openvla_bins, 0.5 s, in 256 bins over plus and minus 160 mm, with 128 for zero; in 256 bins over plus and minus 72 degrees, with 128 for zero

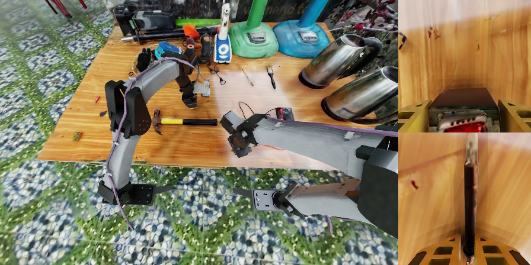R 180 75 571, 14 35 93, 33 86 -38, 7. L -21 -168 638, 32 37 87, -4 93 -38, 55. Camera 572, -2 -39 -92

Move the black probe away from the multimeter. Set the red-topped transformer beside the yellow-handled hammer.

128 128 128 128 128 128 5 127 135 141 128 128 128 109
